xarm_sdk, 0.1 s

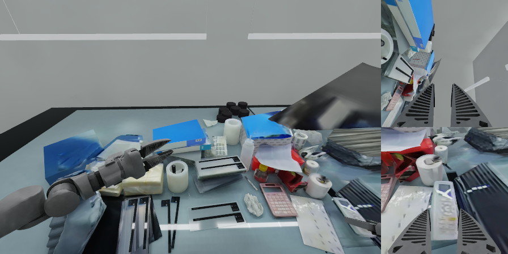R 224 -638 69, 66 -11 -75, -16 -99 1, 68. L 365 116 333, 63 -77 2, 14 13 98, 41. Base. Camera -115 26 699, 87 0 -50, 0 -100 0
right.set_servo_cartesian([223.8, -637.5, 68.8, 179.3, -41.8, -8.6])
right.set_gripper_position(483)
left.set_servo_cartesian([365.4, 115.7, 332.6, 89.1, 11.2, 39.0])
left.set_gripper_position(289)
base.move(0.0, 0.0, 0.0)

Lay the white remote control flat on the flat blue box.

right.set_servo_cartesian([223.5, -638.5, 104.4, 179.0, -41.6, -8.4])
right.set_gripper_position(433)
left.set_servo_cartesian([365.4, 115.7, 332.7, 89.0, 11.3, 39.0])
left.set_gripper_position(295)
base.move(-0.1, 0.0, 0.0)
